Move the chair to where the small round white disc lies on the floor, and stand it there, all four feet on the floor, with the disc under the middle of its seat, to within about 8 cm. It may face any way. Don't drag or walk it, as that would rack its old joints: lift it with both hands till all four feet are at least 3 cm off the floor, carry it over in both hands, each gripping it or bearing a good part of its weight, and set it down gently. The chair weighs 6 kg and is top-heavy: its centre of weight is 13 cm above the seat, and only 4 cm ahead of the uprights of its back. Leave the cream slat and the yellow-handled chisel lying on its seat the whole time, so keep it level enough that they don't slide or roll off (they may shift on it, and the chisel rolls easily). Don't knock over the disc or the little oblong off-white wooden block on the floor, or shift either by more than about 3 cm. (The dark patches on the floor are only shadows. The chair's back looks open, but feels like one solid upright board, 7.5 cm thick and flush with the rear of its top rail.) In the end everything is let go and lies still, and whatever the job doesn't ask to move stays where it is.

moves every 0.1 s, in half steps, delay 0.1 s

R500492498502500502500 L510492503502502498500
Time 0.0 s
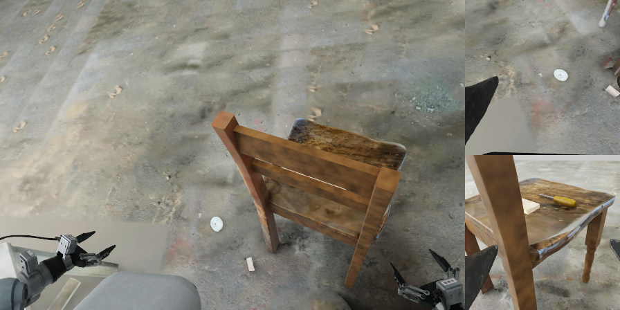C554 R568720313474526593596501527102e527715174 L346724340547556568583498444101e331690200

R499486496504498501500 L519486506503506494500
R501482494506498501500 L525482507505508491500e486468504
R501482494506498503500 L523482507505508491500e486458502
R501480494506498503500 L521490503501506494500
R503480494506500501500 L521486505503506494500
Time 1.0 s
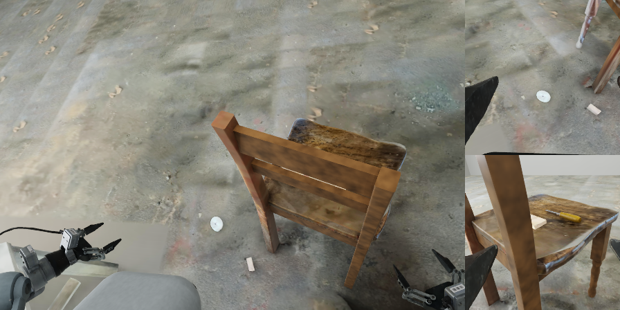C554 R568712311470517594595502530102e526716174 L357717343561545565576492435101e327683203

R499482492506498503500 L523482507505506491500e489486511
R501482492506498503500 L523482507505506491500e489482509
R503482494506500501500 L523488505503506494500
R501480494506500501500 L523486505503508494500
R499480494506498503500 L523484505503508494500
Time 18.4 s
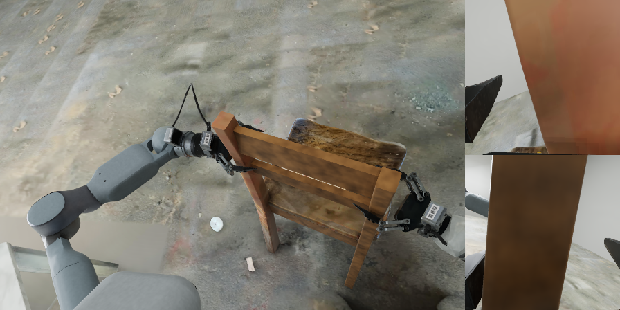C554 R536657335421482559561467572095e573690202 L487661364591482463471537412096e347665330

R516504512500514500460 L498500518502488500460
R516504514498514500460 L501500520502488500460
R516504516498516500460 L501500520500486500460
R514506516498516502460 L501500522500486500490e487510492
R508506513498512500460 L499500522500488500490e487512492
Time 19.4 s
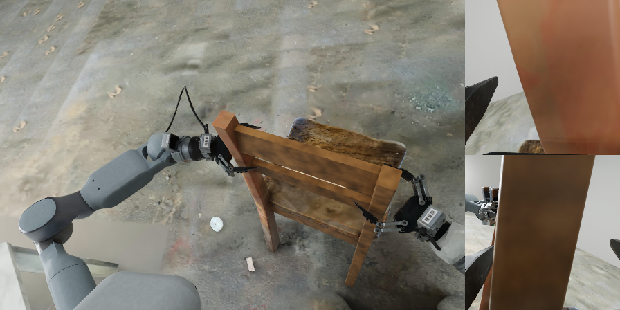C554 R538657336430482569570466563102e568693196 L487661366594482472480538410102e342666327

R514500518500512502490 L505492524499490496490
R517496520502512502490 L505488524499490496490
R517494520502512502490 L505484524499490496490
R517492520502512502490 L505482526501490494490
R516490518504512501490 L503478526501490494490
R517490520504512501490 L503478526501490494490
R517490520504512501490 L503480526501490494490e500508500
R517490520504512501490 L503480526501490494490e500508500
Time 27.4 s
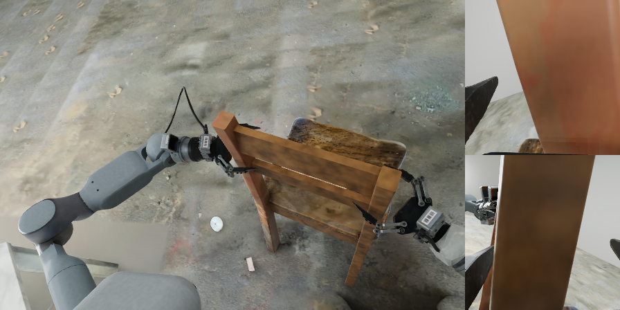C554 R538657336430482570571467562102e568694196 L487661366595483473481538409102e341667327

R515422506515510504490 L497392521506490481490e500496500
R517414504517508504490 L496384519506492481490
R516410502517508504490 L496382517504492481490
R516404500517508506490 L496376515504492481490
R514400496517508506490 L494370513503492479490
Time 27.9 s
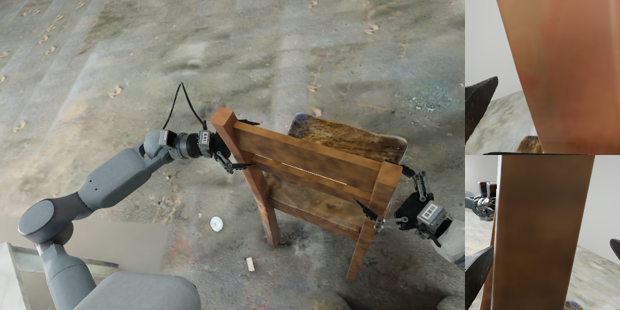C554 R538654337431485571571467562102e569694197 L487657367595484473481538409102e341667327

R514412498517508506490 L494382513503492479490
R512412500517506506490 L490382513503492479490
R510408503517506508490 L488378514503492479490
R512412500519506506490 L490382513503492479490
R506412503519504506490 L481382512505490479490
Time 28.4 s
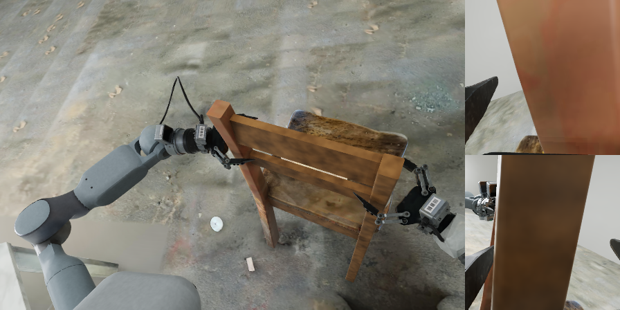C554 R538648338431485570571467562102e570693199 L486652367595484474481538409102e341665326

R503412510517502506490 L474384515503488479490
R503416508517502508490 L476388515503488479490
R503420508519502508490 L475392513505488479490
R500422512517502508490 L470394514505486479490
R494422517517500508490 L464394517505486479490
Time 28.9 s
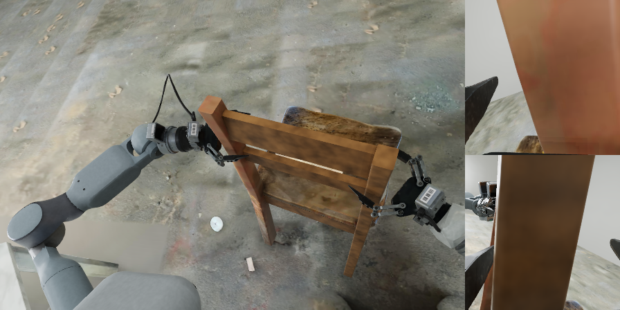C554 R535645340428485568568467565102e573690203 L482649368596484477485538409102e338664324

R496422517517500508490 L464396517506486481490
R505426509517502508490 L475400513506488481490
R503428508517502508490 L473402511506488481490
R500430512517500508490 L470404514506486481490
R494430517517500508490 L462404515506484481490
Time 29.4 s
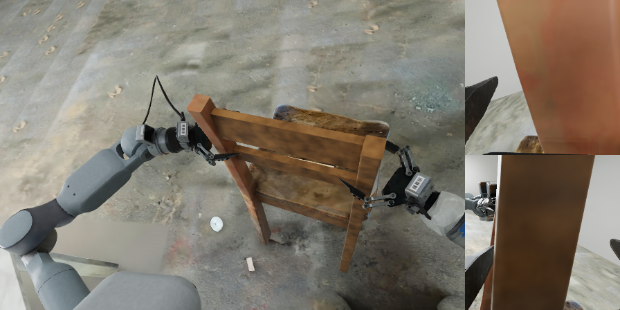C554 R530643344425485564565467568102e577686208 L476647370597484482489538408102e333664319

R492428517517500508490 L461404513508484481490
R494428517517500508490 L462404515508484481490
R494428519517500510490 L464404515508484481490
R502430512517502510490 L471406514508486481490
R500430512517502510490 L470406514508486481490
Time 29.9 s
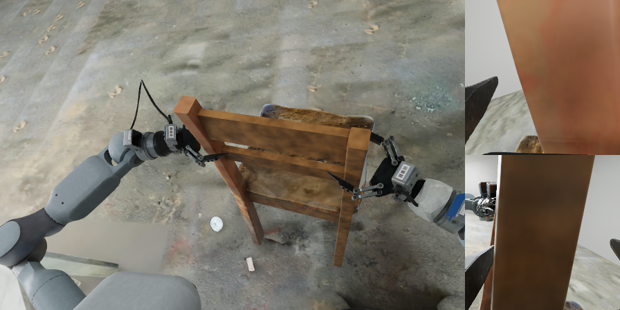C554 R524642349421485559561466572102e580681214 L469646370598484488495538408102e327664313

R498428514517500510490 L466406514508486481490
R492426517515500510490 L461406513506484481490
R492428517515500510490 L461408513508484481490
R492428517515500510490 L459408513508484483490
R492428519515500510490 L459408513508484483490
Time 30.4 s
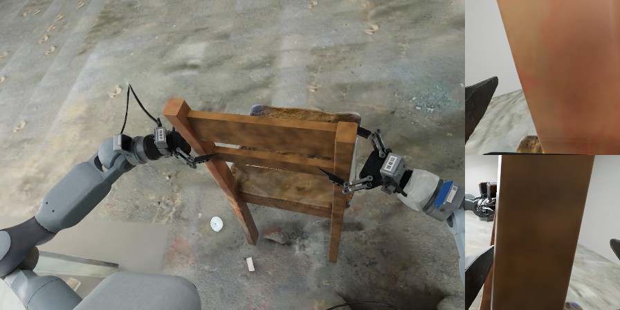C554 R519642352418485555557466575102e582677220 L462646371598483493500538407102e323665308

R492428519515498510490 L459410513508484483490
R498430516516500512490 L465412512508486483490
R498430514516500512490 L465412510510486483490
R494428513516500512490 L461412509510486483490
R490428515515500510490 L459412507510484483490
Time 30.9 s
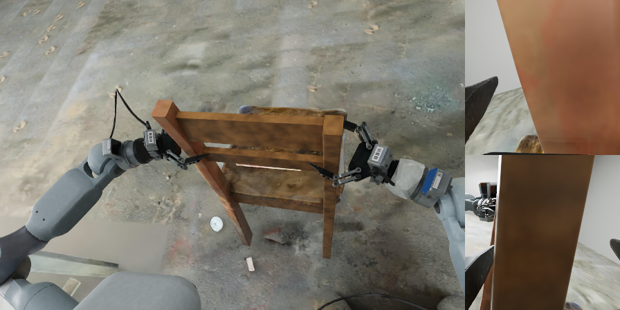C554 R513642356415485550552466578102e584672227 L456646372599483499505538408102e319665301

R490428515516500512490 L459412507510484483490
R490428515516498512490 L459414509510484483490
R490428517516498512490 L459414509510484483490
R490426517514500512490 L459412509510484483490
R494426513514500512490 L463412509510486485490
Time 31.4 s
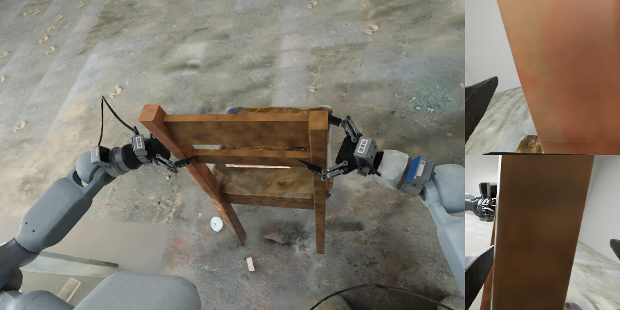C554 R506642360412485544547466581102e585667234 L448646371598483505511538408102e315667294

R494426513514500512490 L463414507510486485490
R490426515516500514490 L460416505510484485490
R488426514516498514490 L458418505510484485490
R488426516514498512490 L458416505510484483490
R490424515514500512490 L460416505512484482490
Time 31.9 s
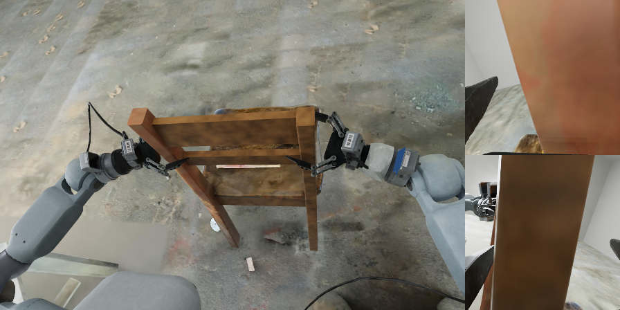C554 R500642362409485539542466584102e585662241 L441646371598484511517538409102e312668286

R488424514514500514490 L458416503512484484490
R488424516514498514490 L458418505512484484490
R488422518514498514490 L460416505512486484490
R490422515514500514490 L460418503512486484490
R487424512512500517490 L460418499512486484490
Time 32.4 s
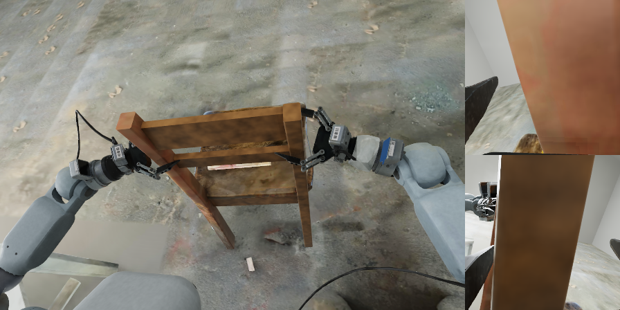C554 R494642365407485534537465586102e584658249 L434646370597483517522538410102e309669279

R485424512512498517490 L458420499512484484490
R484422514512498517490 L458420499512484484490
R484420514512498515490 L458418499512484486490
R484420514512498517490 L458418499512484486490
R484420514512498517490 L458420501514484486490
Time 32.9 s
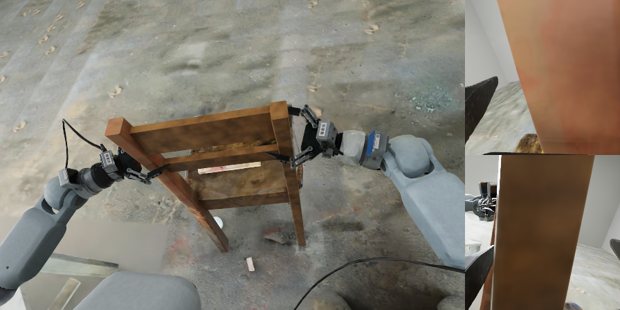C554 R487642367405485528532466589102e583655256 L427646368596484523528537411102e308671270

R487422512512500515490 L462424501514486486490
R487420512512500515490 L462424499514486486490
R483420512512498517490 L459424497514486486490
R481422512512498517490 L457426497514484486490
R481420510512498517490 L457426495514484486490
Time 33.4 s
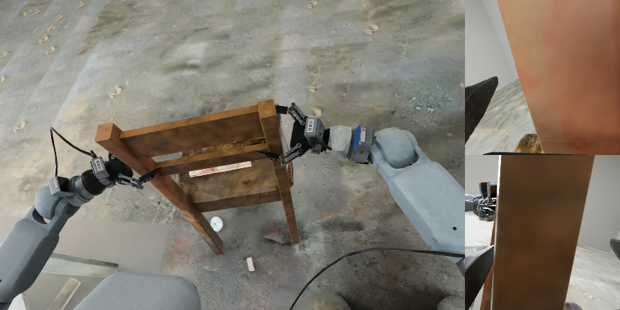C554 R480643369404485522526466590102e581652263 L421647367594484529533537413102e307672262

R481418510512498517490 L457424495514484486490
R479418513512498517490 L455424498515484488490
R479418513512498517490 L455426498515484488490
R483418510512500517490 L457426497515486488490
R483420510510500517490 L459430497515486488490
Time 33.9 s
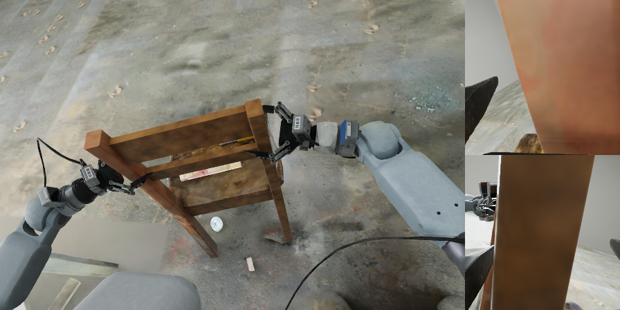C554 R473644370403485516521466592102e579651271 L414648365592484535538537415102e307674253

R481422510510498517490 L457432495515486488490
R477424511510498517490e489506528 L455434494515484488490
R479424509510498517490e491508525 L457434493515484488490
R479422511510498517490 L457436493515484488490
R477420511510498517490 L455436494515484488490
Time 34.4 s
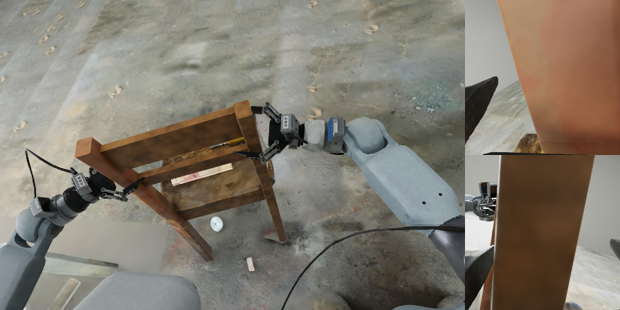C554 R466645371402485511515466593102e576652277 L407649362590484540543537418102e308676244

R477422511508500517490 L455436494515484488490
R483422510508500519490 L461436497515486488490
R483422512508500519490 L461438497515486490490
R479424511508500519490 L459440495515486490490
R477424509508500517490e489510524 L457442493515486488490
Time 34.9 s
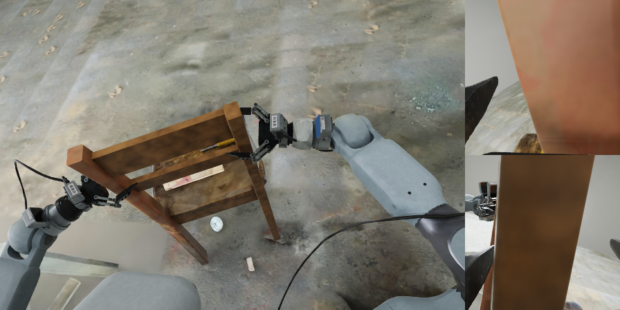C554 R460646372401485505510466593102e573652284 L401650359588484545548537420102e310677236

R477426511508498517490e489514526 L459444493515484488490
R477424511508498519490 L457446491515484488490
R479426511508500519490 L461446495513486490490
R483430510506500517490 L463450495513486490490
R483432510506500517490 L463454495515486488490
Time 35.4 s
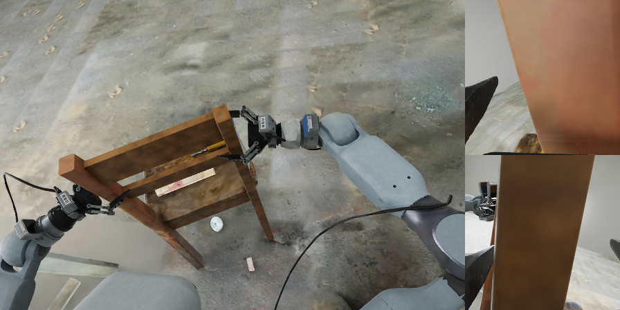C554 R453649372401484500505466594102e570654290 L395652356585484550552538423102e312679227

R481436510506500517490 L463458495515486490490
R487440512506502519490 L469464498513488490490
R491444511506504519490e497522510 L474466501513490490490
R500446512506506517490e501524504 L480470504513492490490
R502444512506506517490 L483470506513492488490
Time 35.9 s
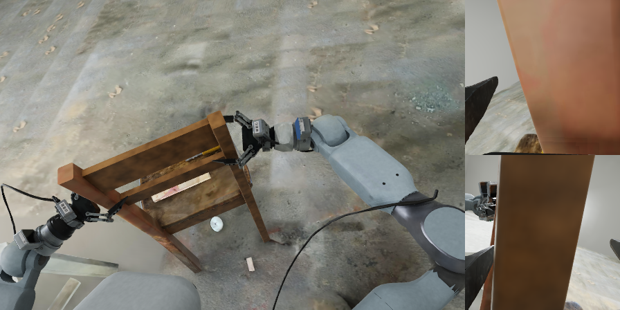C554 R449654372401484496502466594102e568657294 L392657354583484553555538425102e315679221

R503432512506506517490 L485458506515492488490
R503432512506506517490 L485456506513492490490
R503434512506506517490 L487454506513492490490
R502440512506506517490e502516500 L487460506513492490490
R502440514506506517490e502518500 L487460508511492493490
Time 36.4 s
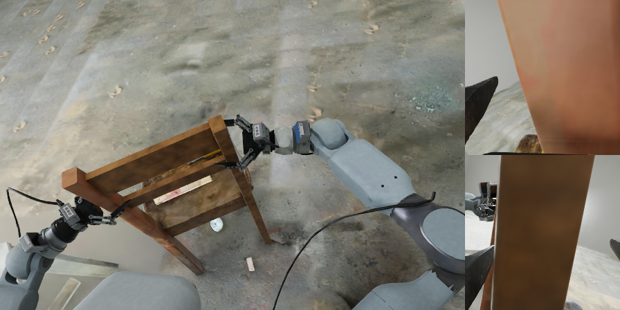C554 R449657372401484496501466594102e568660294 L392661354583483553555537425102e315679220

R500446516504508514490 L485464510509492493490
R500454516503508512490 L485468512507492493490
R498458516501508510490 L485472512505492493490
R498462518501506510490 L485474512505492493490
R498466518501506508490e500512502 L485476512505492495490
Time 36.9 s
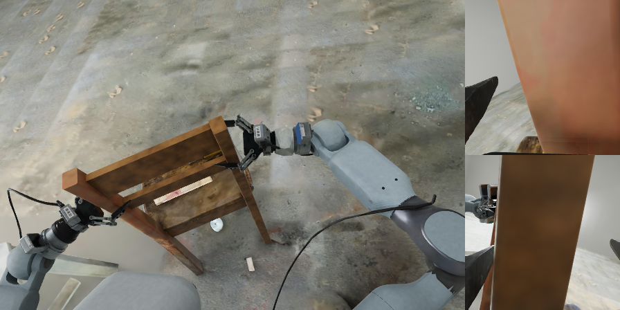C554 R449657371402483495501466594102e569662294 L392661353583482552555538425102e315679220

R496470519501506508490e500516502 L485480512503492496490
R498472516499508508490 L485480512503492496490
R498476516499508508490 L487482512503492496490
R496478517499506508490 L487486512503492496490
R496482519499506506490 L485488512501492496490
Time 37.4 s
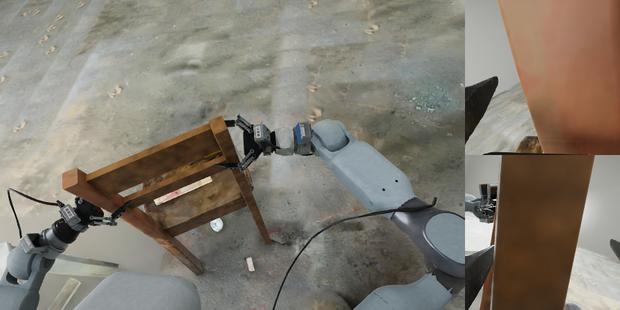C554 R449657371401484496501466594102e569664293 L392661353583482552555538425102e315678220

R494486519499506506490 L486490514501492496490
R494488519499506504490 L486492514499492496490
R494492519497506504490 L486494514499494496490
R494496519497506504490e499514504 L486496514499494496490
R494500519497506504490e499516504 L487498512499494496490
R494502517496506502490 L487500512498494498490
R494504517496506502490 L487502512498494498490
R494502517496506502490 L487500512498494498490
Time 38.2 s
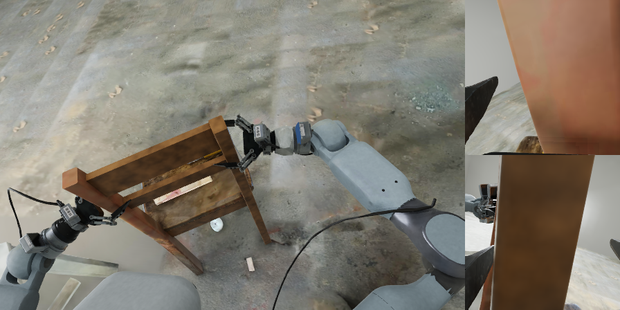C554 R449657371401483496501466594102e569666294 L392661353583483552555538425102e315678220

R494502517496506502490 L487500512499494496490
R494502517496506502490 L487500512499494496490
R494502517496506502490 L487500512500494498490
R494502517496506502490 L487500512498492498490
R494502517496506502490 L487500512498492498490
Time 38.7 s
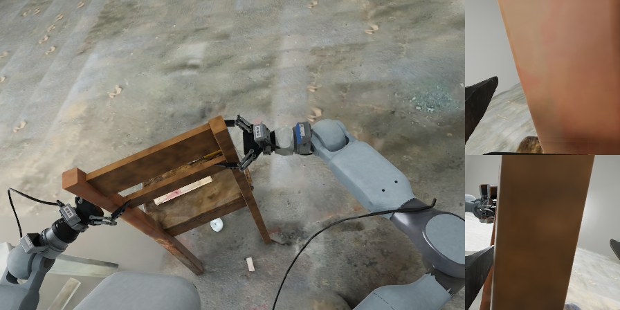C554 R449657371401483496501466594102e569666294 L392661353583482552555538425102e315678220

R494502517496506502490 L487500512500494498490
R494502517496506502490 L487500512500494498490
R494502517496506502490 L487500512500494498490
R494502517496506502490 L487500512500494498490
R494502517496506502490 L487500512500494498490
R494502517496506502490 L487500512500494498490
R494502517496506502490 L487500512500494498490
R493504523496506502490 L486502518498494498490
R492504529494506503490 L485502524498494496490
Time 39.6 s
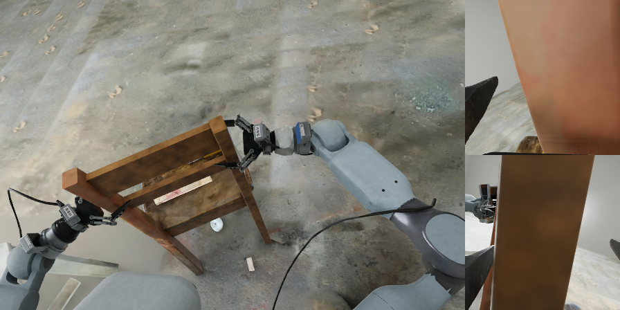C554 R449657372401484496501466594102e569666294 L392661354583482553555537425102e315678220

R488504534494506503490 L481502527496492497490
R488504536494506501490 L481502529496492497490
R488506534494506501490 L481504529496494497490
R488506532494506503490 L481504527498494496490
R492504517496500501514 L488502516498500498514
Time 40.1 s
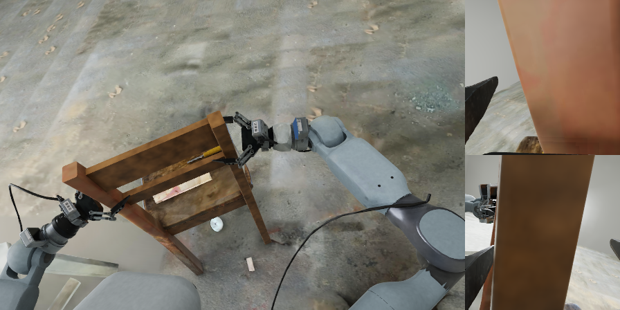C554 R448657375401484496501468595102e567666296 L391661357583482553555536425102e314678224

R495504505498494500500 L493502505498504500500
R496504499496488499500 L494504501494510501500
R495504489491482495500 L499502496492514499500
R492502483485480494500 L497502494488516498500
R498502484483480492500 L499504492483516496500
